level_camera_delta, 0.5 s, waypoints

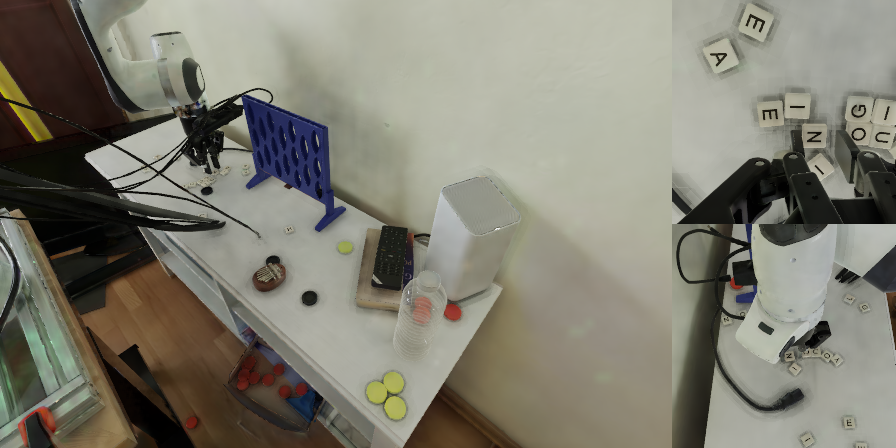R -374 547 815, -1 100 -1, -49 -1 -87, 28. Camera 569, -2 69 72, 100 3 0

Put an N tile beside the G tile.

R500507501501500500499
